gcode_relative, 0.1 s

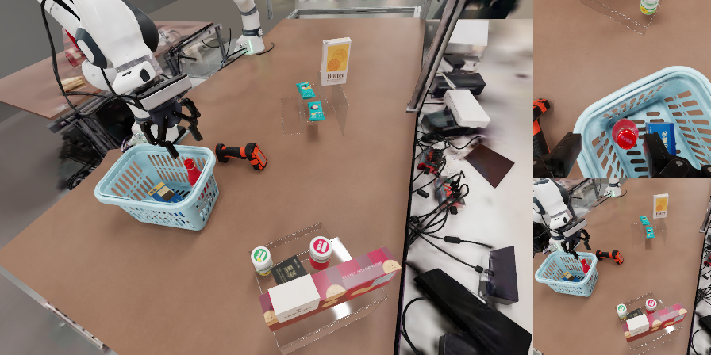R 390 -201 235, 27 -10 -96, -27 -96 2, 64. Camera 841 -541 643, -36 56 -75, 91 41 -13

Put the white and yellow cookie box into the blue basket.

G91 G1 X3.6 Y6.8 Z2.4 A0.0 B0.1 C0.4 S63.8
